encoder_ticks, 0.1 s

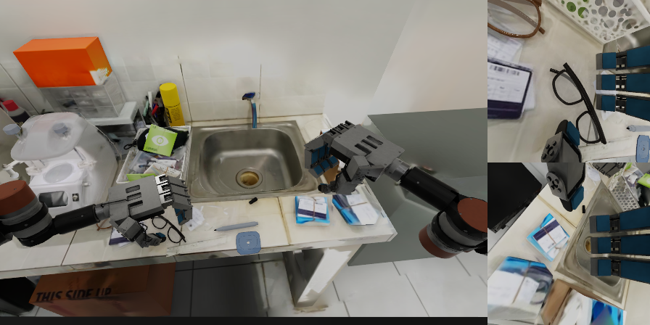R joints 148 -55 9 106 -35 -30 -79, 510 -189 158, 1 19 -98, -99 -10 -3, 22, tips -99 -67 135, -92 -101 129, -68 -118 126, -41 -131 121. L joints -130 -43 -28 102 21 19 109, 454 212 17, 8 -7 -99, 81 -58 10, 42, tips -101 64 137, -101 119 137, -74 134 135, -46 146 129. Torso joints 475. Base. Head 0 46. Camera 129 0 613, 70 0 -72, 0 -100 0
3728,1425,2154,3256,1653,1707,1149,22,-99,-67,135,-92,-101,129,-68,-118,126,-41,-131,121,571,1555,1733,3204,2285,2261,3285,42,-101,64,137,-101,119,137,-74,134,135,-46,146,129,475,0,0,2048,2048,2568

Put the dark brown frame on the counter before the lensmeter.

3728,1425,2154,3256,1653,1707,1149,24,-99,-68,134,-92,-100,128,-67,-117,126,-40,-131,120,557,1564,1727,3159,2276,2333,3281,46,-100,64,136,-101,118,137,-74,133,135,-45,145,129,475,0,0,2048,2048,2566
